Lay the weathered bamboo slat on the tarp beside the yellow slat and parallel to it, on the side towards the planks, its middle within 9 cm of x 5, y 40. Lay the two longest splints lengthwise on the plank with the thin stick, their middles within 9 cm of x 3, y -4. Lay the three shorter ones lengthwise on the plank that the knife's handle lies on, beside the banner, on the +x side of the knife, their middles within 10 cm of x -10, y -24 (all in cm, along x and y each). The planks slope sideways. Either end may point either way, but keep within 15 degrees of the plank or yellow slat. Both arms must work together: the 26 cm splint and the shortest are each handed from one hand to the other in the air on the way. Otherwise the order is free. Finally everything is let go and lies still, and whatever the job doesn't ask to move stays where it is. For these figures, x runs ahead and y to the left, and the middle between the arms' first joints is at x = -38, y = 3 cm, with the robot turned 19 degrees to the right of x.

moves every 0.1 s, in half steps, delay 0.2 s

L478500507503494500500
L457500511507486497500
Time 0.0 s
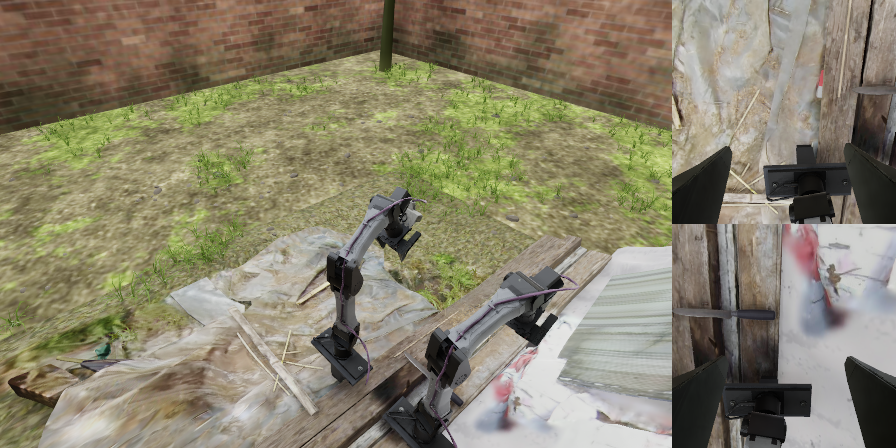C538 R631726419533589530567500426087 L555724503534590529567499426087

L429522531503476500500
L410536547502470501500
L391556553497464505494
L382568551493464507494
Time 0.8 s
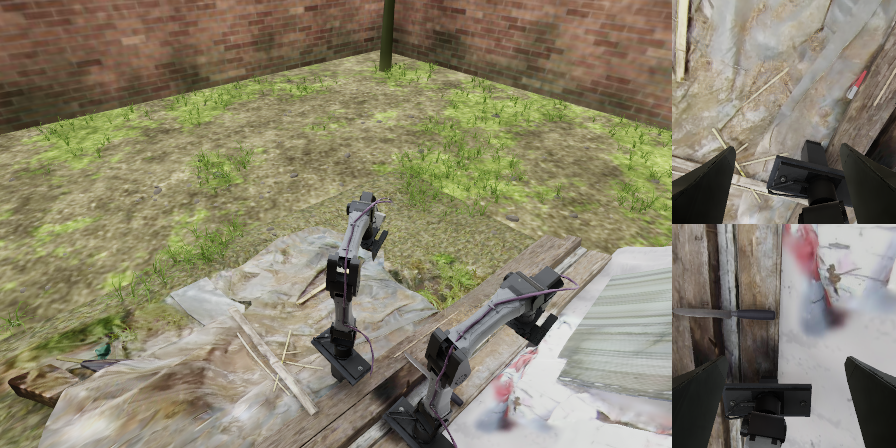C538 R631726419533589530567500426087 L524742517515594532590500457080

L350584496485460511500
L353578486486462510500
L358580472485462507495
L362582463484464506495
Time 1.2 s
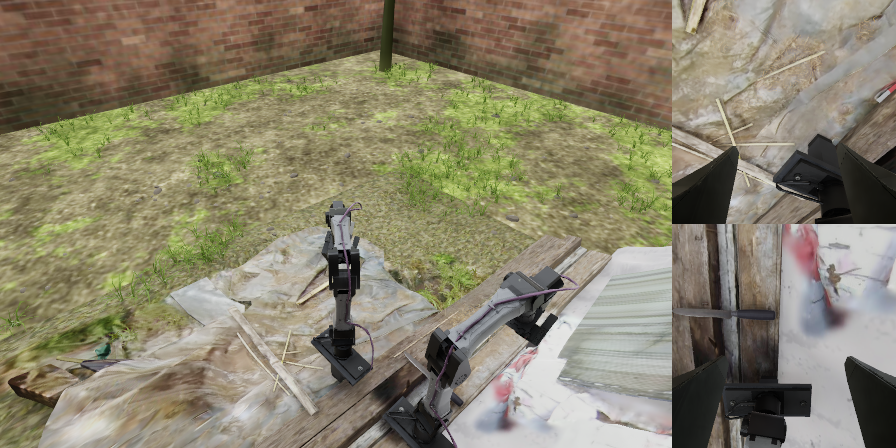C538 R631726419533589530567500426087 L503756519505597525598500479077

L366580446483464503494
L369580439483462503500
L377580425483462500500
L383580416483462500500
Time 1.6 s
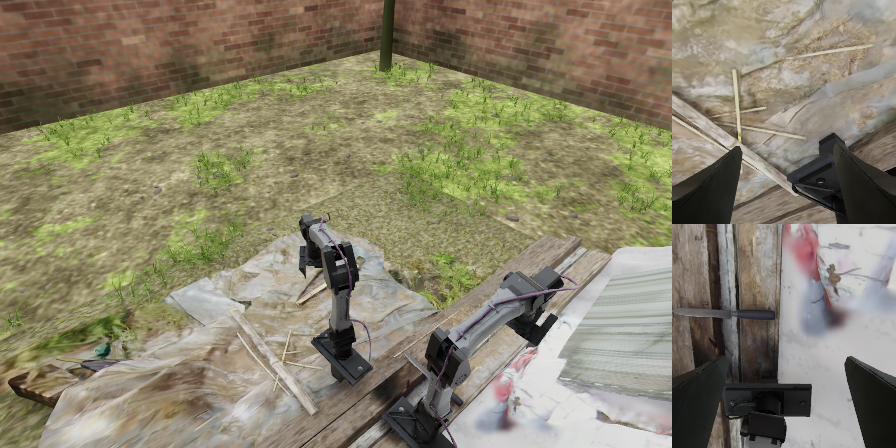C538 R631726419533589530567500426087 L476771512497599517600501508069

L393580406482462497495
L397580400482464497495
L410580389483464496494
L417580382483464496500
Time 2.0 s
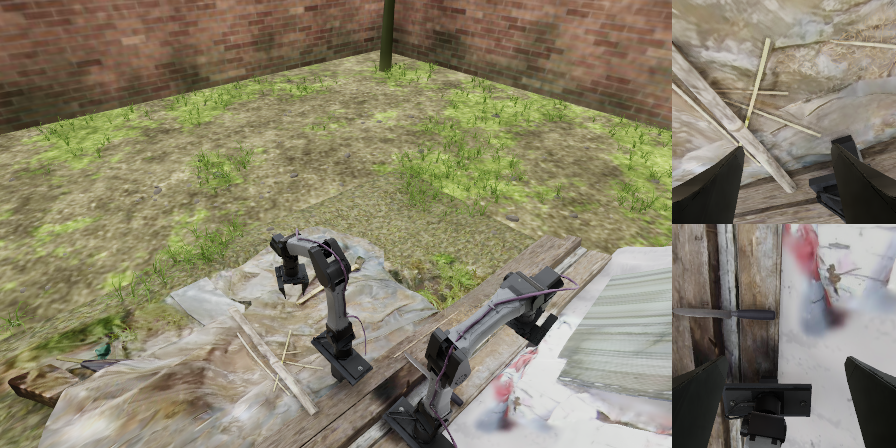C538 R631726419533589530567500426087 L457784497496600507594502533065

L430578374483464493500
L437578371484464491500
L456580383486468492500
L468584396487474493500
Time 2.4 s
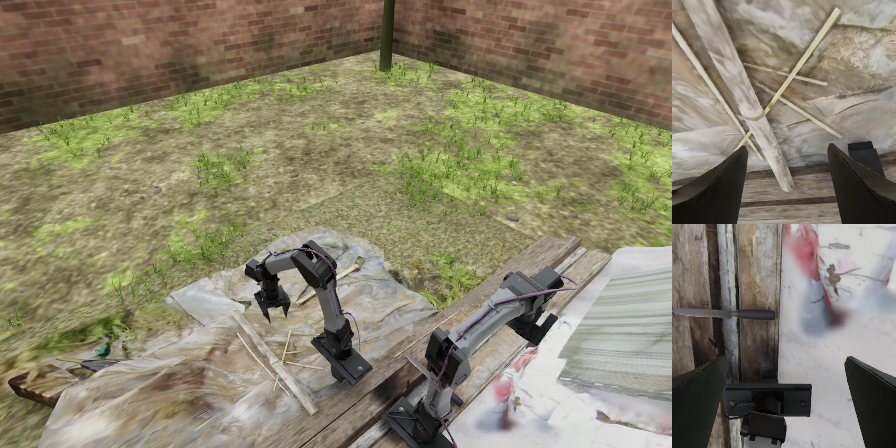C538 R631726419533589530567500426087 L444796480498600500585502553062

L487582432492486494500
L497582456493492495500
L506566485501498496500
L511554498505500493500
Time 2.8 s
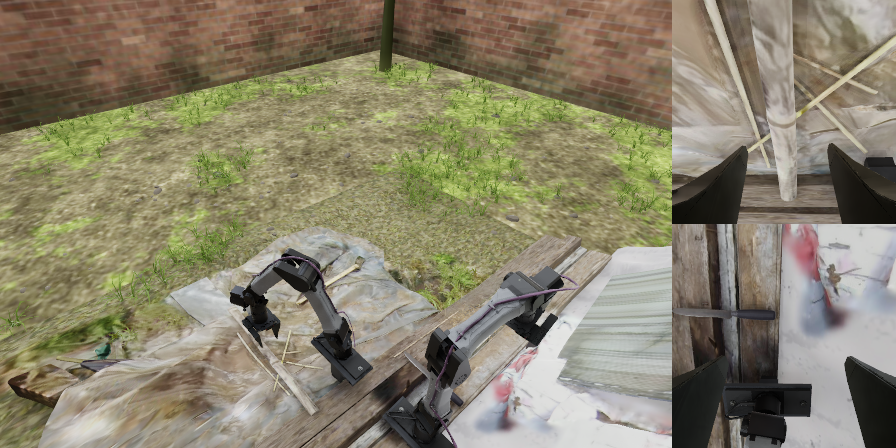C538 R631726419533589530567500426087 L438810466501600495576503565062

L509532501506502495500
L507518500505502496500
L506508499
L504506498
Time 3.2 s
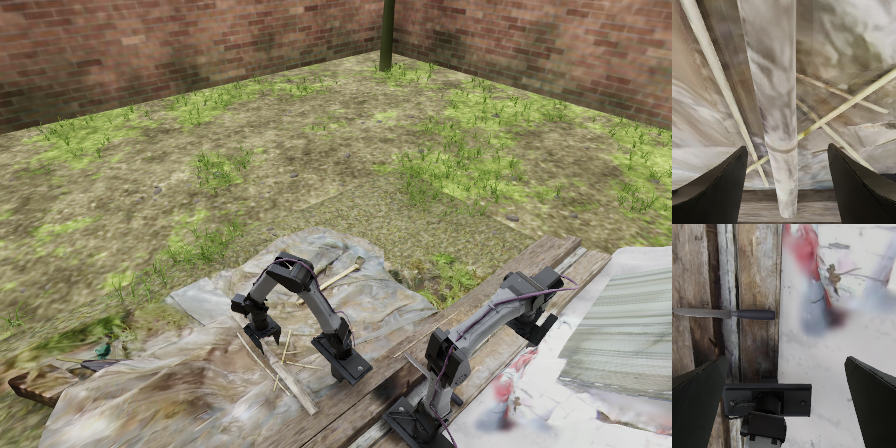C538 R631726419533589530567500426087 L438817465502600495575502566062

L506506499
L506506499
L506506499
L503506500
L503506500
L503504500
L503504500
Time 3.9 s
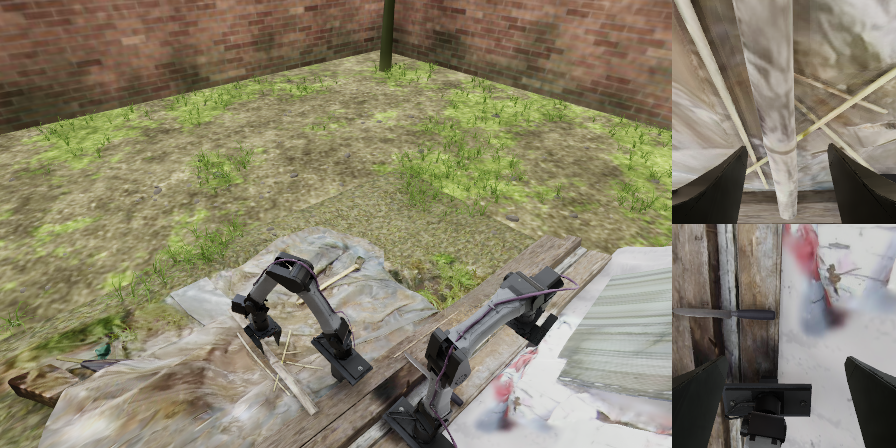C538 R631726419533589530567500426087 L439818465502600495576501565062

L503504500
L503504500
L503504500
L503504500
L503504500
hold
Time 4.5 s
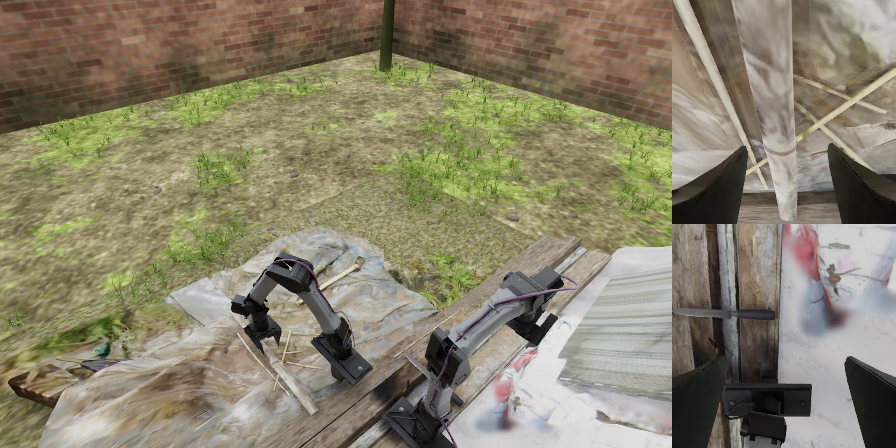C538 R631726419533589530567500426087 L439818465502600497576500565062

hold
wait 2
L473510503502498504500
L447520506503498510500
L466538500502498504500
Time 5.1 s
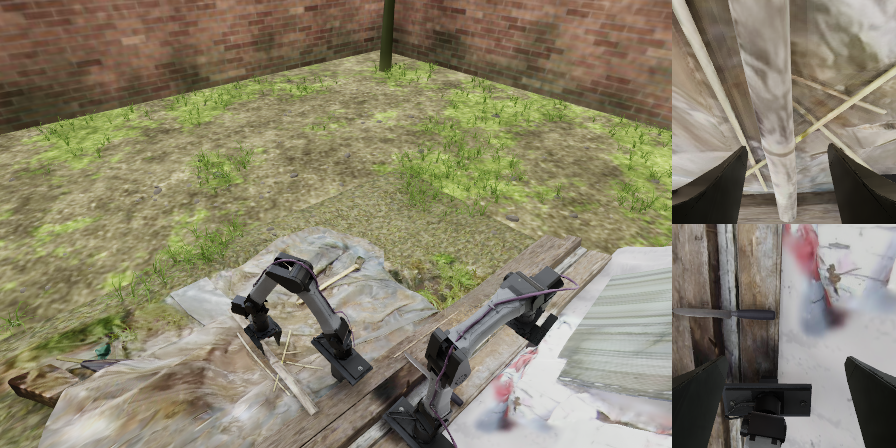C538 R631726419533589530567500426087 L439819465503600497576500565062

L493546495500498500500
L509540494
L511532495
L504516498
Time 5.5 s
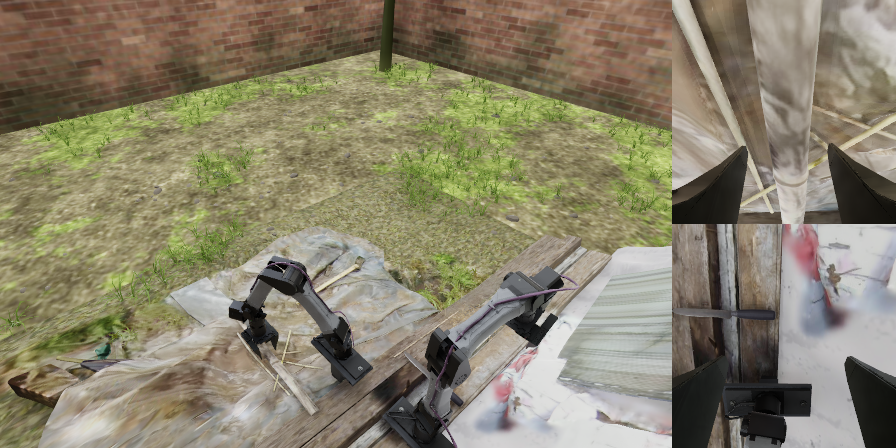C538 R631726419533589530567500426087 L436826464501600498575500566062

L500506500
hold
hold
L500500500500500500460
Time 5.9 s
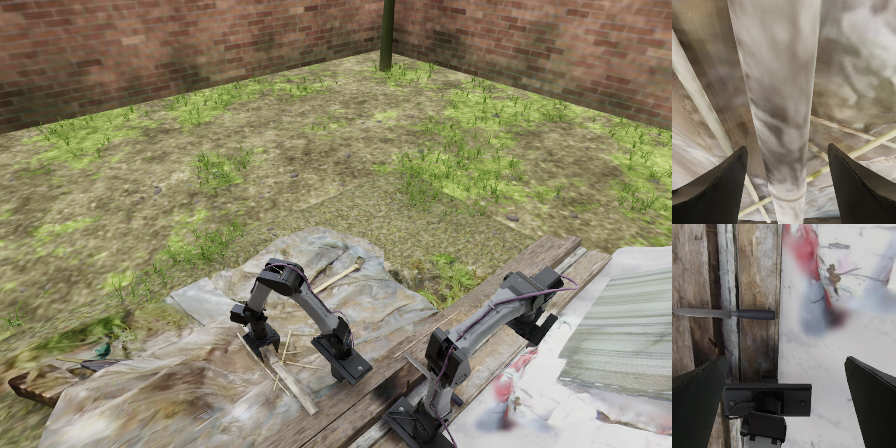C538 R631726419533589530567500426087 L437829464503600497575500566062

L500498500500500500460
L499498502500500500460
L500498500500500500469
L499498502500500500469
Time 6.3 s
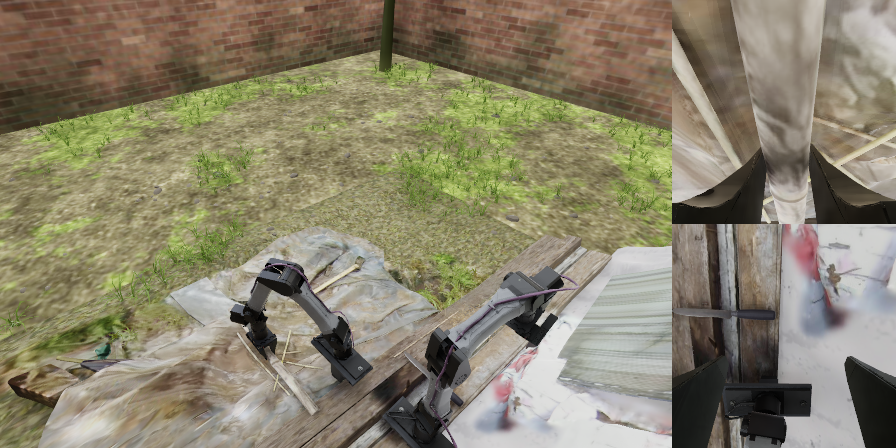C538 R631726419533589530567500426087 L437829464502600497575500566031

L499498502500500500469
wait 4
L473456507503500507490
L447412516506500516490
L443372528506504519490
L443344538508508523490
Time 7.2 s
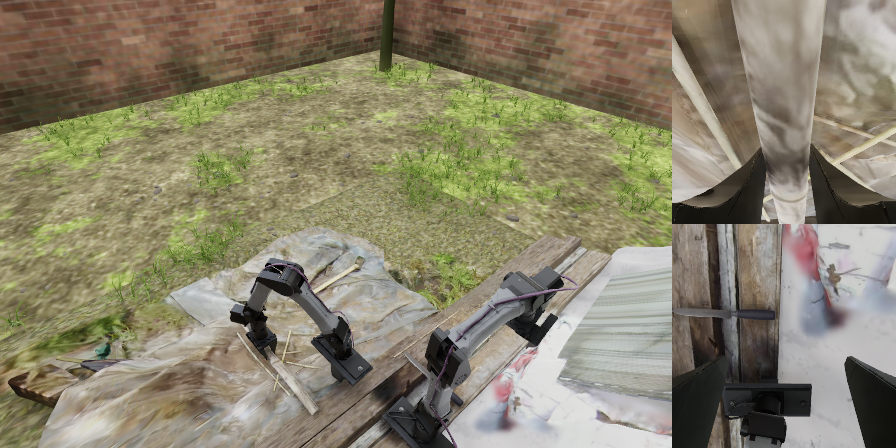C538 R631726419533589530567500426087 L437828464504600497575499566032

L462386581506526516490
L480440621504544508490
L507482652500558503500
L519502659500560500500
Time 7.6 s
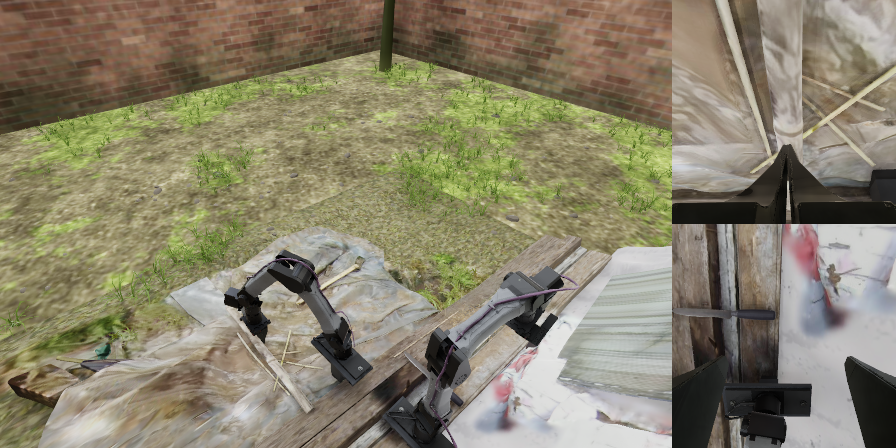C538 R631726419533589530567500426087 L432810470499600499579501561000

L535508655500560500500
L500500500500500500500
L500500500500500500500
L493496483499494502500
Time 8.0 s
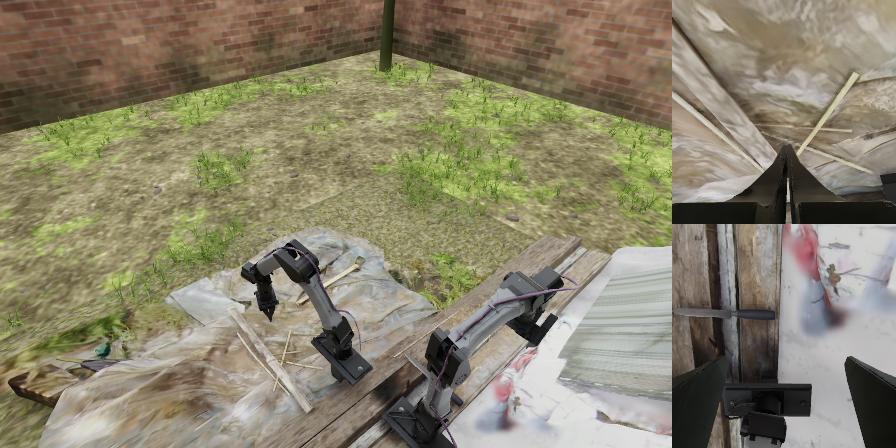C538 R631726419533589530567500426087 L438811497501600500595499531000

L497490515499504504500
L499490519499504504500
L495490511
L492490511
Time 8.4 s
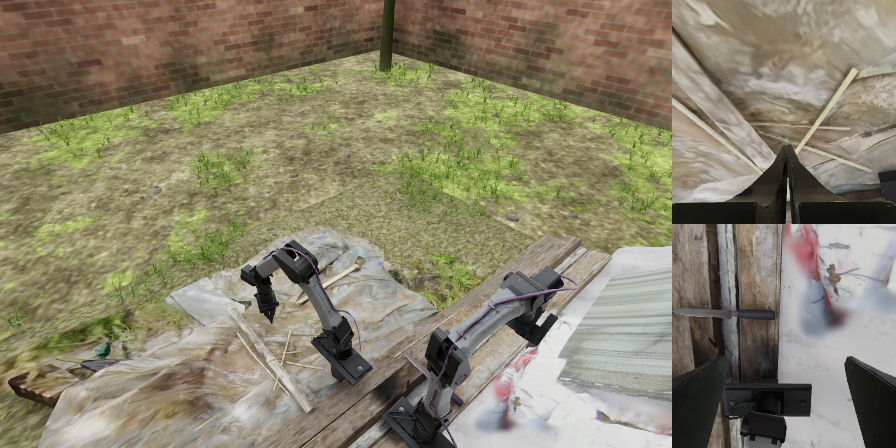C538 R631726419533589530567500426087 L437811492502600499593499536000

L492490511
L480470486497492510514
L468448462496482517511
L463442424494468515530
L461438393494456515522
L467460381493452513533
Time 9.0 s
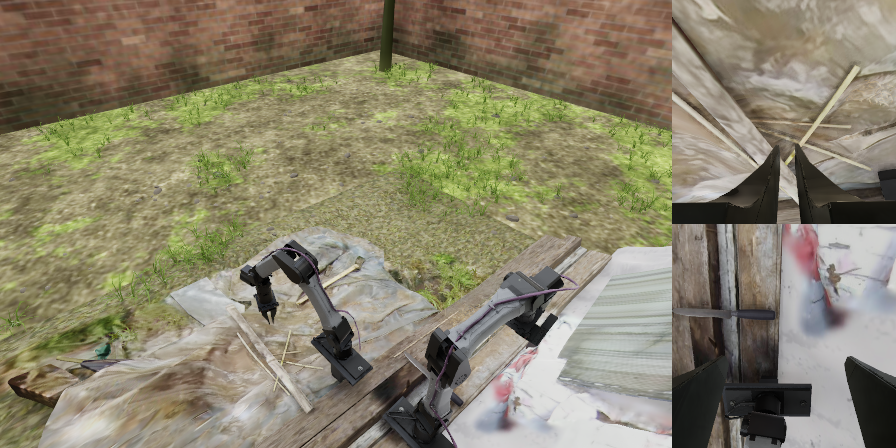C538 R631726419533589530567500426087 L435809488500600498591501541020

L478480383493452510521
L495526418492468501515
L506560450491480499500
L508564486497492498500
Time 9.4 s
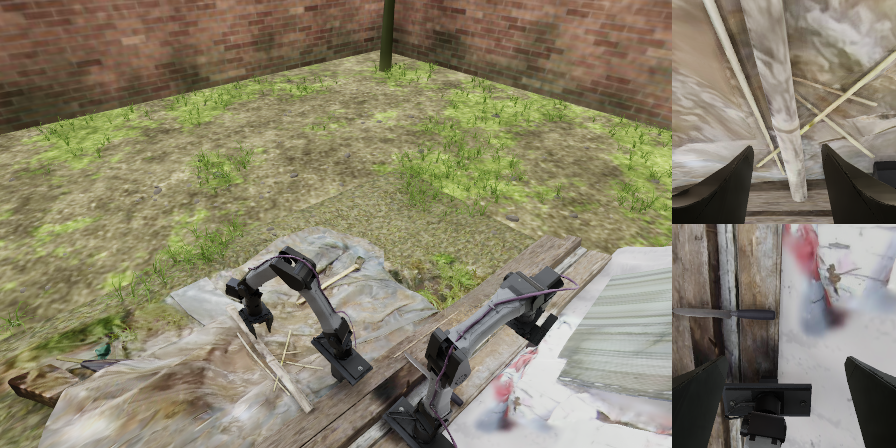C538 R631726419533589530567500426087 L431808469500600496578503563054

L520560500501498491500
L510530503
L502510504
hold
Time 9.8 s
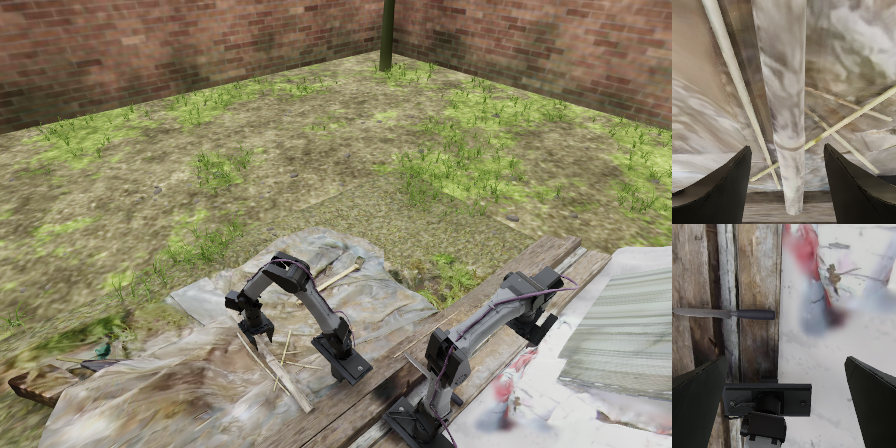C538 R631726419533589530567500426087 L432816467502600495577502564056

hold
hold
L506528495501496498500
L512552487501494496500
L518562486500494493500
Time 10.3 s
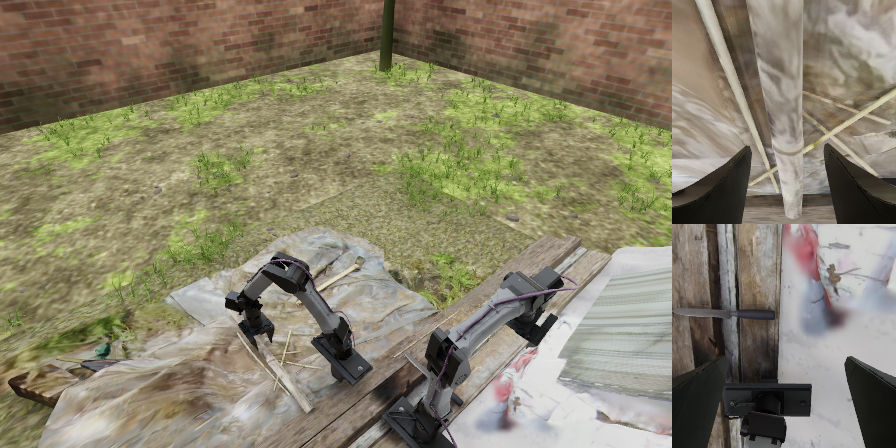C538 R631726419533589530567500426087 L431818468501600496577502564056

L516556487499496494500
L508540496
L504528498
L498508503499500502500
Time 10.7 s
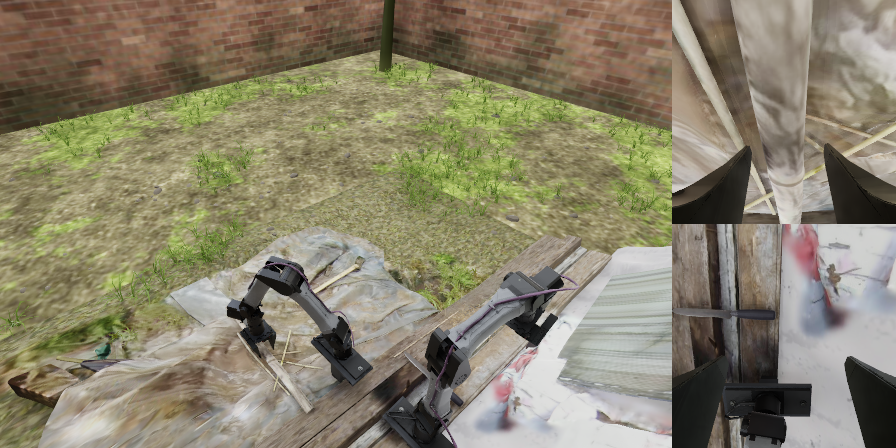C538 R631726419533589530567500426087 L433827466503600496575500566056

L491494509499502504500
L490490507
L490490507
L491490506
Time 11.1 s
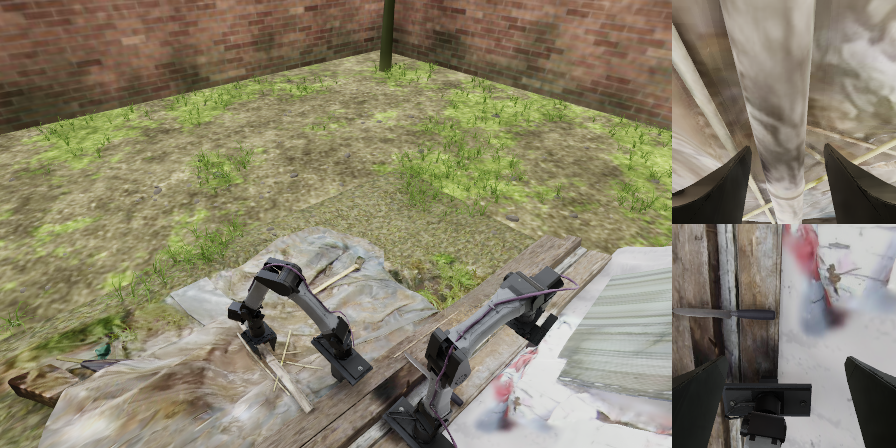C538 R631726419533589530567500426087 L434829466503600496575500566056

L490490507
L489490505
L489490505
L489490505
L489490505
L488490506
L489490505
L489490505
L489490505
L489490505
L489490505499500504460
L489490505499500504460
L489492505499500504461
L489492505500500503469
L490492503500500503469
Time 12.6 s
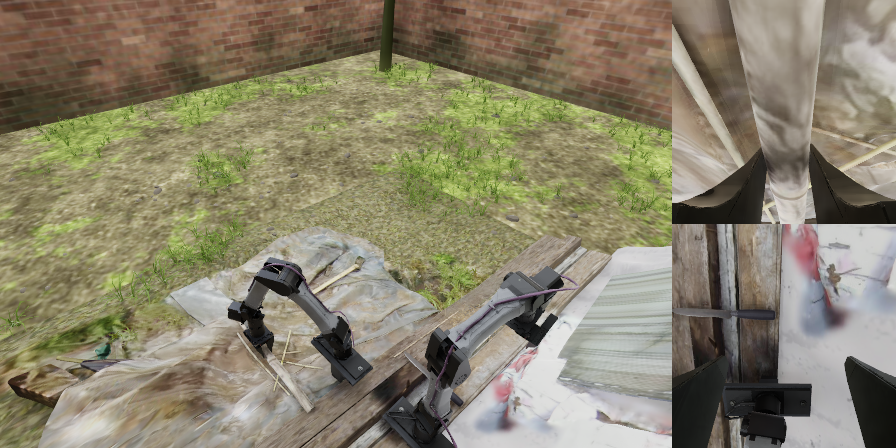C538 R631726419533589530567500426087 L434829466503600496576500566032

L489492505499500504469
L489492505
L490492503
L490492503
L490492503
L490492503
L490492503
L490492503
L490492503
L490492503
L490492503
L493494503
L497496500
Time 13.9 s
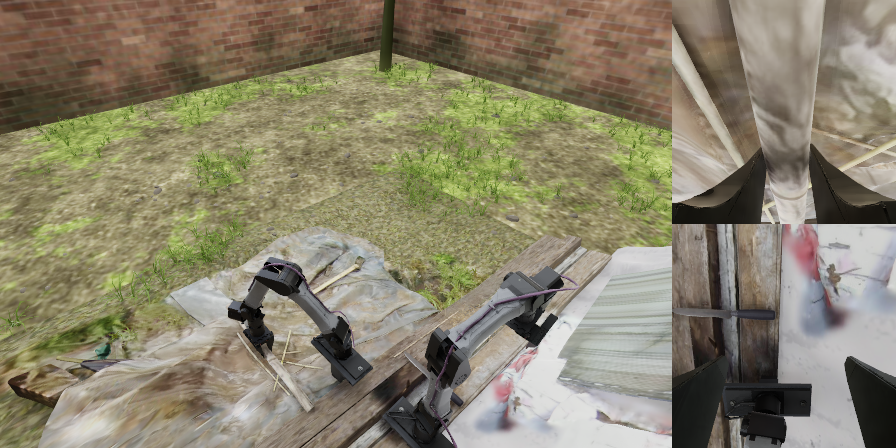C538 R631726419533589530567500426087 L433829467502600496576501566032

hold
hold
L475454507501500508490
L450410516506500516490
L449374520506502516490
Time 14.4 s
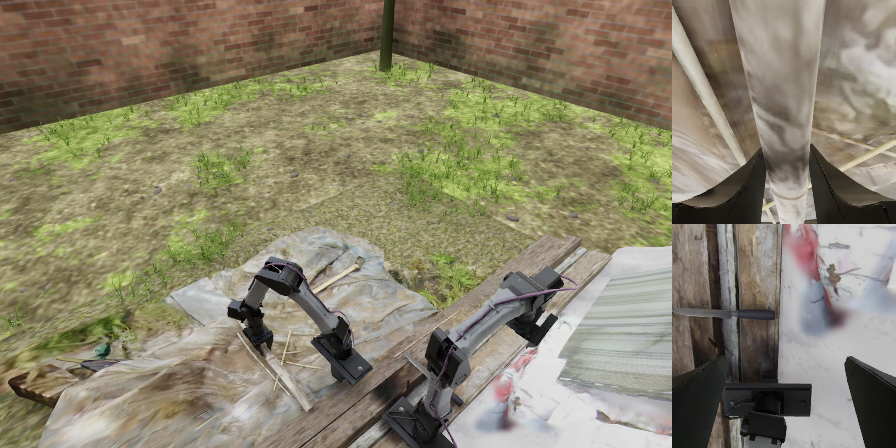C538 R631726419533589530567500426087 L432828467501600497576501566032

L464366519503504512490
L500422559500522500490
L518478599496540492490
L534516635497554490490
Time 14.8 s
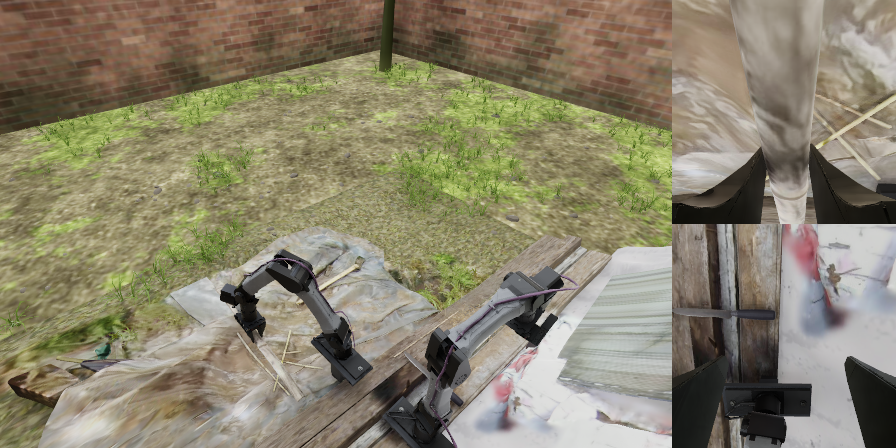C538 R631726419533589530567500426087 L425805472492600499577507564032

L543532643497560490490
L554540637495558489490
L561540635495558489490
L574540631497558490490
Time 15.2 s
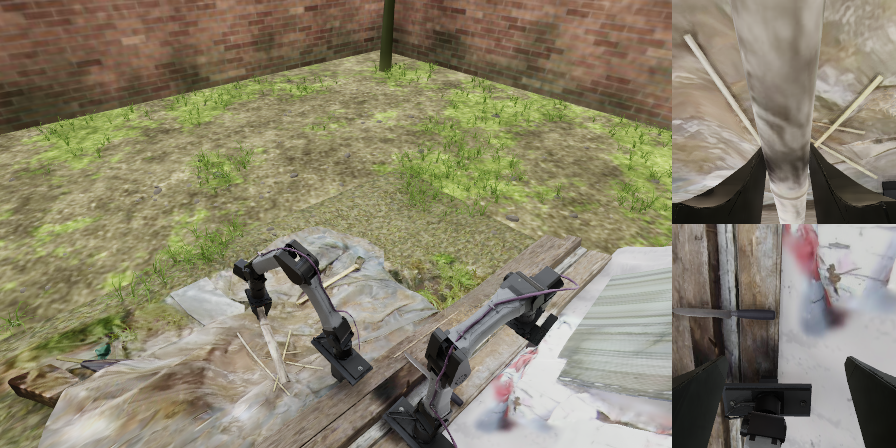C538 R631726419533589530567500426087 L429804495491600501591508540032

L581540627497558490490
L592540619495556489490
L600540615495556489490
L609542605495554489490
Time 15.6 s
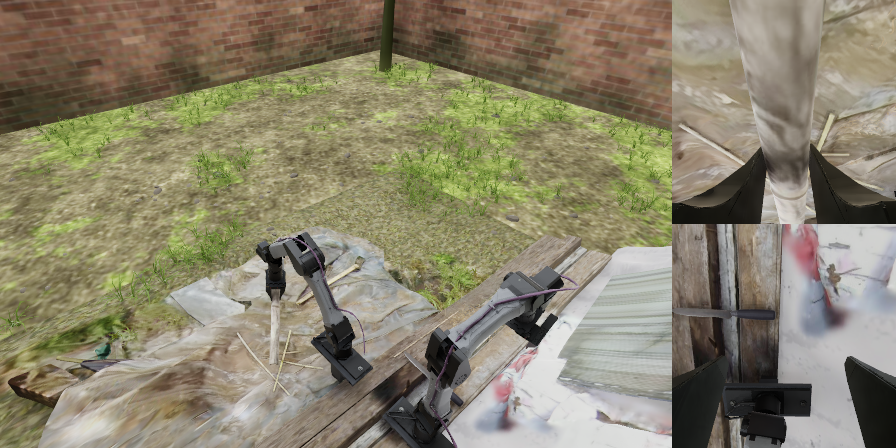C538 R631726419533589530567500426087 L440806520491600504599508509032

L616542600494554491490
L624542591494554491490
L629542585494554491490
L637544573491552491490
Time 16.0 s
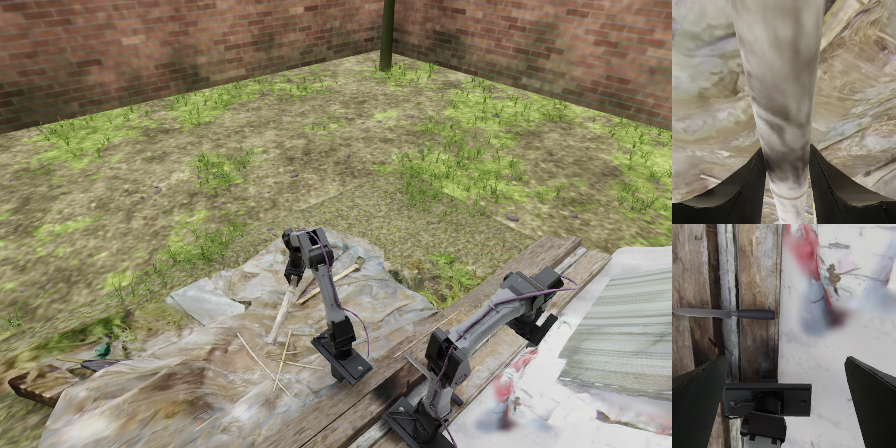C538 R631726419533589530567500426087 L461807543493599508597509476032

L640544565491552491490
L644546553491550491490
L646544547493550493490
L640558538493546493490
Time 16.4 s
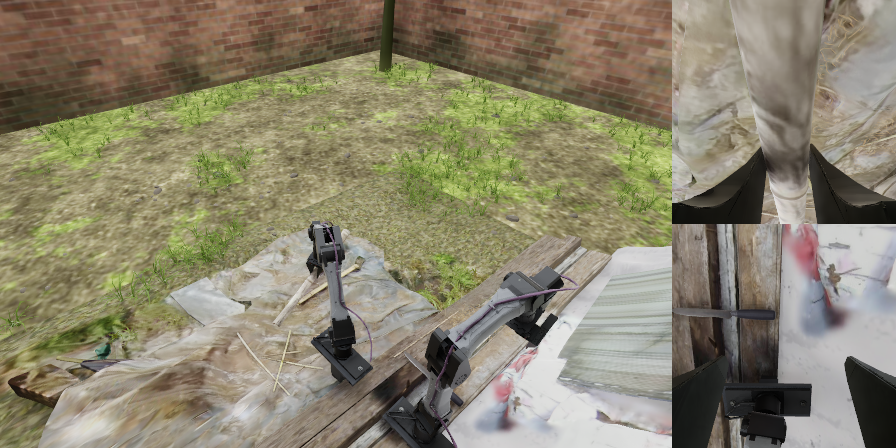C538 R631726419533589530567500426087 L481808556495599510587509452032

L630572534495544494490
L594600516492532494490
L561618504491522496490
L529618494489514495490
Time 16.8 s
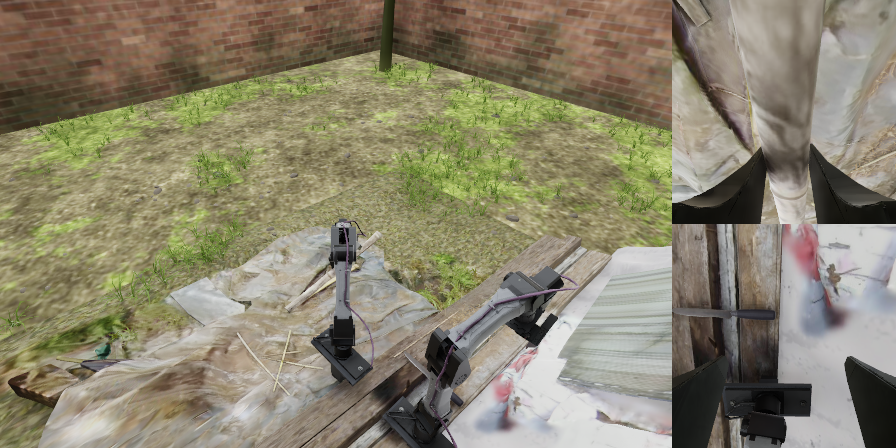C538 R631726419533589530567500426087 L505812565499599512573509432032

L505610489490506497490
L498596472485504497490
L498590454482504497490
L497572456482504497490
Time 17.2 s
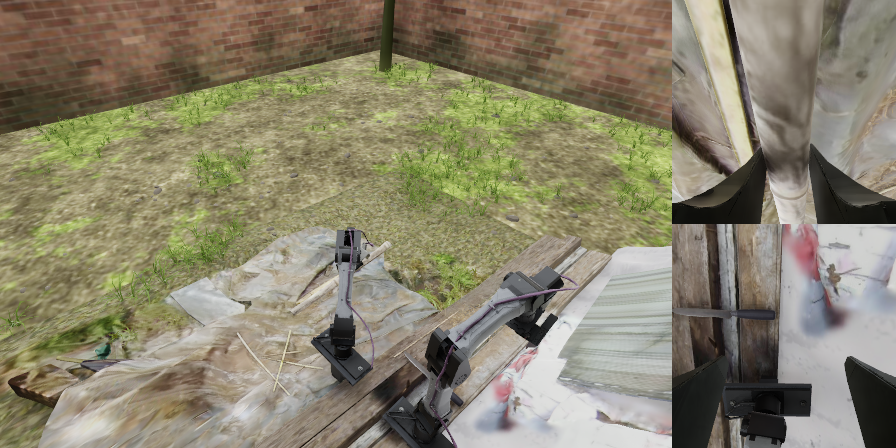C538 R631726419533589530567500426087 L511827566500599510568508427032

L499560457483504496490
L497554459485504497490
L498552462485504497490
L500550463485502497490
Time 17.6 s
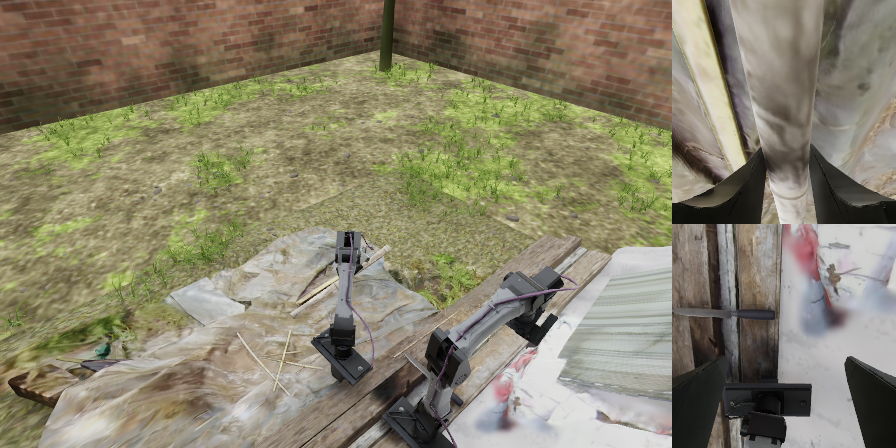C538 R631726419533589530567500426087 L511830565500600509568507427032

L498548464485502497490
L498548464485502497490
L497548466485502497490
L497548466485502497490
L499548467486502495490
L499546467486502495490
L499546467486502495490
L499546467486502495490
L499546467486502495490
L499546467486502495490
L498540469488502496490
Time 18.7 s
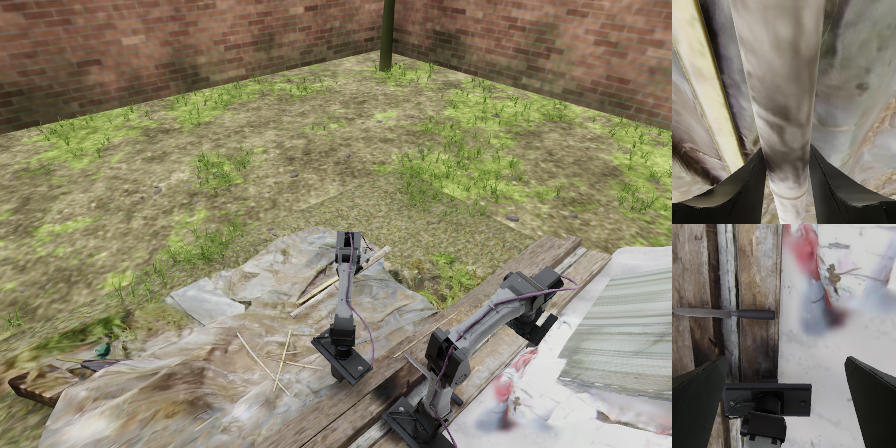C538 R631726419533589530567500426087 L511831565500600509568506427032

L496526478491502499490
L495512489
L495510489
L495510489
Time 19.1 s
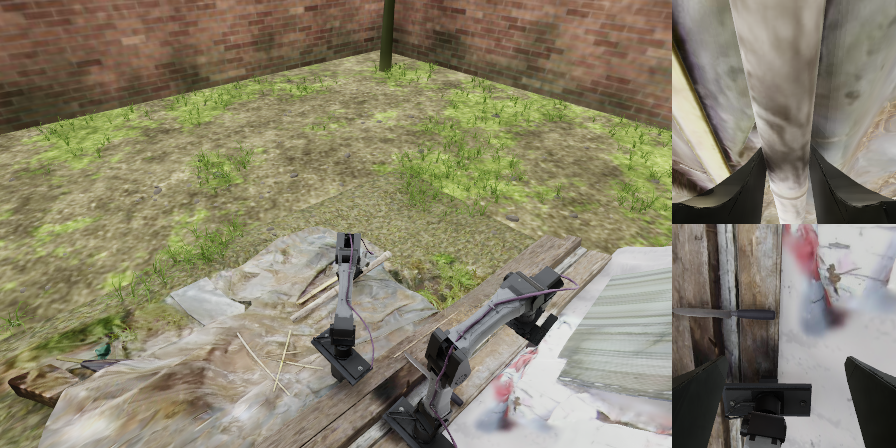C538 R631726419533589530567500426087 L512835562501600505567503426032

L495510489
L495510489
L495510489
L495510489
L497510490
L497510490
L497510490
L497510490
L498520479493498500490
L500532468488496499490
L499530470488496499490
L499530470490496497490
L497518483494498498521
L496508492497500500521
L497508490497500500518
L507512483494500498500
L510468490497498498500
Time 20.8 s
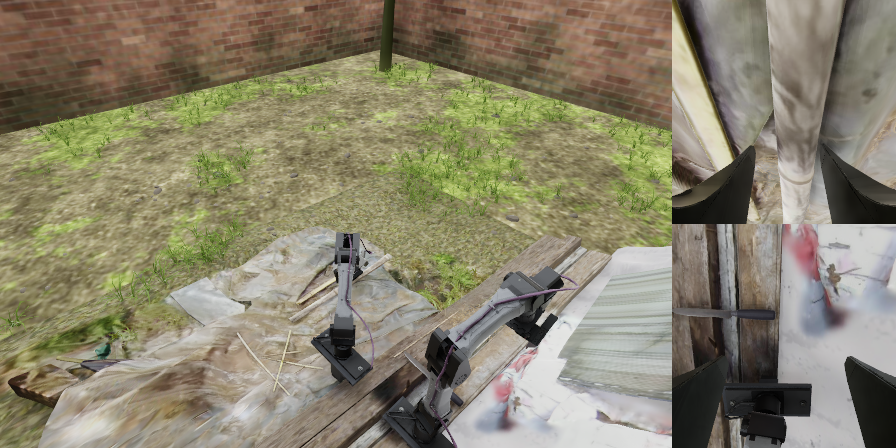C538 R631726419533589530567500426087 L510835564500600507567505426050

L510426497502498497500
L501384498
L494348515511498498500
L445358508517492504500
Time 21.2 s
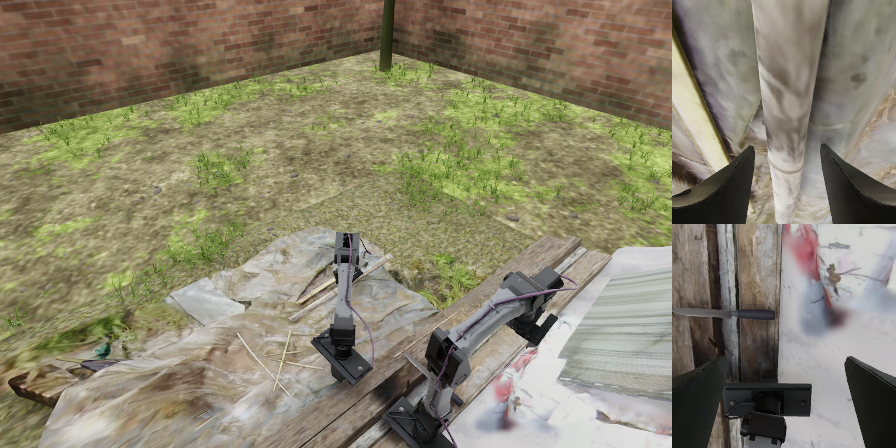C538 R631726419533589530567500426087 L510831560501600501567500426051

L394388491516484509500
L355430455507478510500
L344458433502478511500
L356466422502480511500
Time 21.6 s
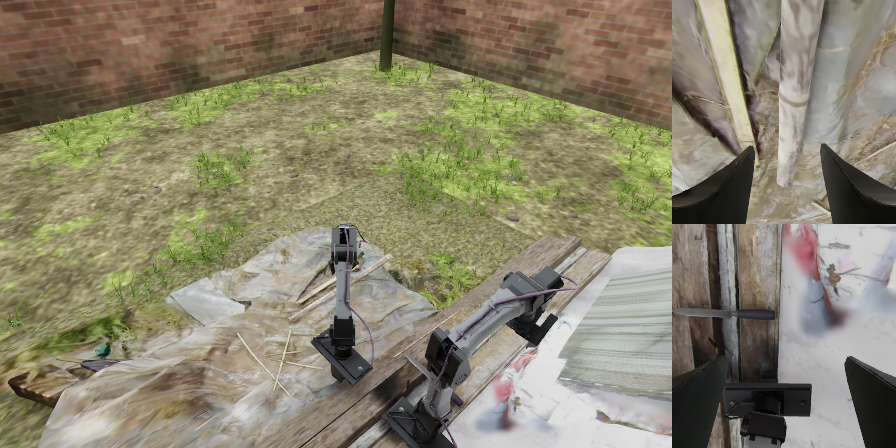C538 R631726419533589530567500426087 L498815556500600504573502431051

L366460422503482512500
L376454416505482511496
L377454410503482512500
L387456397503482512495
